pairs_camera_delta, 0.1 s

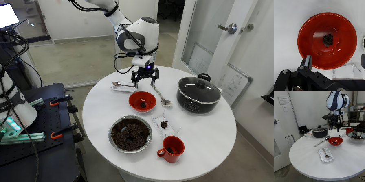R 41 -25 812, -3 75 66, 96 -15 22, 87. Camera 658, 3 -77 -64

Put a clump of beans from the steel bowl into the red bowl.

position x=-5 y=-10 z=-13 rotation rx=-1.3 ry=+1.2 rz=+0.3 grip=+2
